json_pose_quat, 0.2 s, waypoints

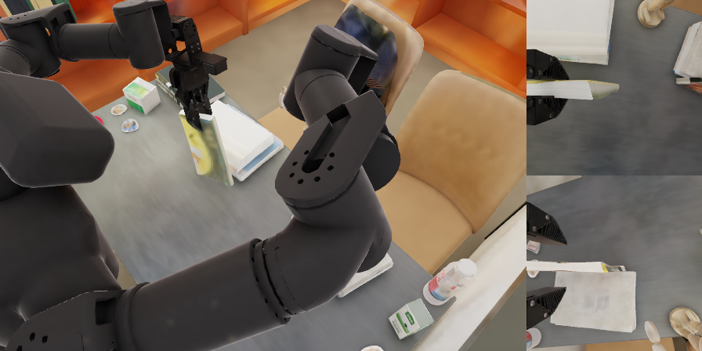R 470 -166 300, -17 -9 -98, 97 -19 -15, 54. L 398 205 231, -12 -34 -93, -97 -15 18, 19. Camera 90 -401 981, 36 42 -83, 76 -65 0
{"right": {"position": [0.470, -0.166, 0.300], "rotation": [0.020, -0.767, -0.634, 0.096], "gripper": 0.054}, "left": {"position": [0.398, 0.205, 0.231], "rotation": [0.172, 0.756, -0.628, 0.065], "gripper": 0.019}}

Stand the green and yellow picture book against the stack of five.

{"right": {"position": [0.470, -0.166, 0.301], "gripper": 0.055}, "left": {"position": [0.404, 0.212, 0.223], "rotation": [0.120, 0.753, -0.647, 0.011], "gripper": 0.000}}
